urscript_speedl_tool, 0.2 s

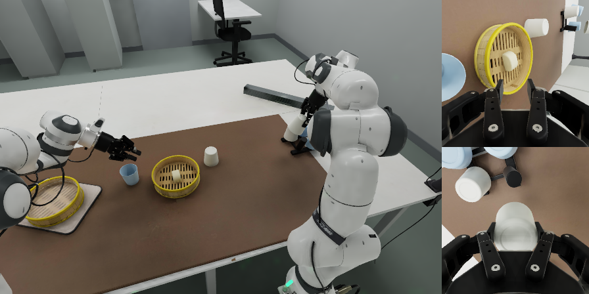R 392 683 925, -31 95 0, 3 1 -100, 63. L -359 720 727, 78 62 7, 62 -78 3, 39. Camera 897, 0 68 74, 100 0 0

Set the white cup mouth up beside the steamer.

speedl(in_tool([-0.245, 0.086, 0.081, 0.00, -0.57, -0.04]), a=5) # right
rq_move(187) # right
speedl(in_tool([-0.021, 0.114, 0.073, -0.99, -0.01, -0.03]), a=5) # left
rq_move(139) # left
